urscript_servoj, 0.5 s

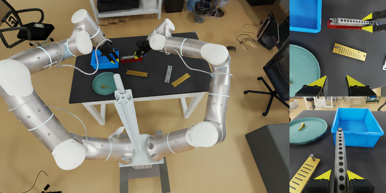R joints 12 -59 8 78 -9 44 -70, 732 -21 100, -5 70 -71, 100 6 0, 20. L joints -35 -39 33 94 6 34 -11, 593 133 212, -1 -34 -94, -2 -94 34, 26. Camera -173 -29 1036, 48 -3 -88, -9 -100 -2
servoj([0.2013, -1.0366, 0.1451, 1.3548, -0.1630, 0.7641, -1.2188]) # right
rq_move(195) # right
servoj([-0.6110, -0.6822, 0.5718, 1.6446, 0.1062, 0.5930, -0.1964]) # left
rq_move(177) # left

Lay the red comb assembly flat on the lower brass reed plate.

servoj([0.2085, -0.9323, 0.1041, 1.7008, -0.2252, 1.2840, -1.3529]) # right
rq_move(255) # right
servoj([-0.6983, -0.8017, 0.6356, 1.4988, 0.0796, 0.4646, -0.5640]) # left
rq_move(3) # left
